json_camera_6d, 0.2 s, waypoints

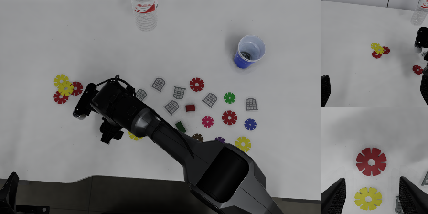R -103 33 844, -4 21 98, 41 -89 21, 56. L -322 133 607, 10 -68 73, 99 1 -12, 100. Camera 874, 0 -24 -97
{"right": {"position": [-0.103, 0.033, 0.844], "rotation": [-0.910, -0.412, 0.048, 0.412, -0.887, 0.208], "gripper": 0.056}, "left": {"position": [-0.322, 0.133, 0.607], "rotation": [-0.073, -0.734, -0.675, 0.993, 0.012, -0.120], "gripper": 0.100}}

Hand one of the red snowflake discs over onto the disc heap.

{"right": {"position": [-0.110, 0.032, 0.854], "rotation": [-0.910, -0.411, 0.047, 0.412, -0.887, 0.208], "gripper": 0.055}, "left": {"position": [-0.322, 0.133, 0.607], "rotation": [-0.073, -0.734, -0.675, 0.993, 0.012, -0.120], "gripper": 0.100}}
